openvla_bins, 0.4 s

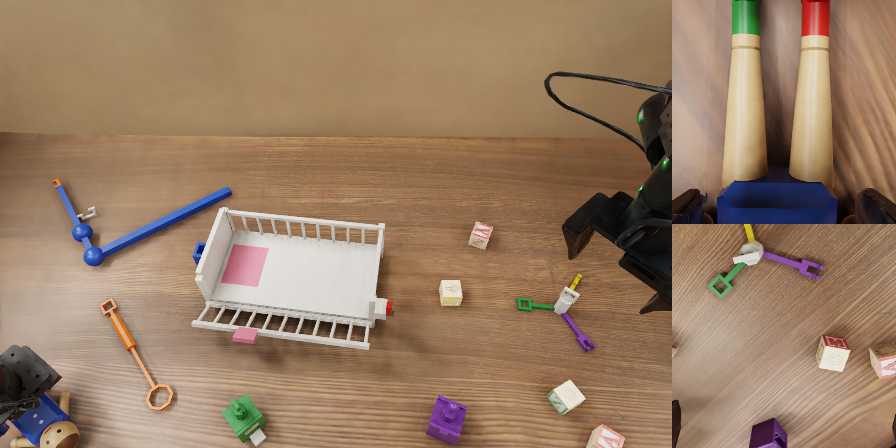R 327 63 580, 2 62 79, 62 61 -49, 91. L -431 246 671, -20 46 87, 56 -67 48, 61. Camera 703, -4 -60 -80

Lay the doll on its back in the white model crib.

128 128 128 128 128 128 255 128 128 128 127 128 128 169
